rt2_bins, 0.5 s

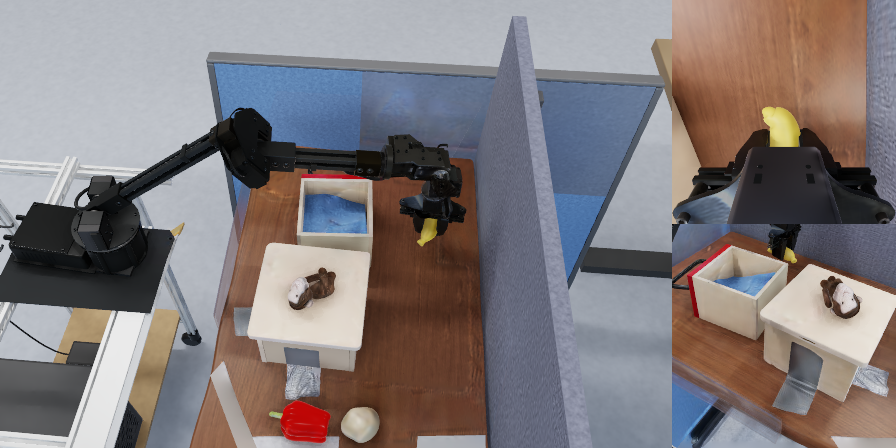R 481 112 51, 5 10 -99, 100 -6 4, 25. Camera 430 -474 834, -10 58 -81, 99 16 -1

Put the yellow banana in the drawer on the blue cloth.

0 84 123 178 122 133 65 255
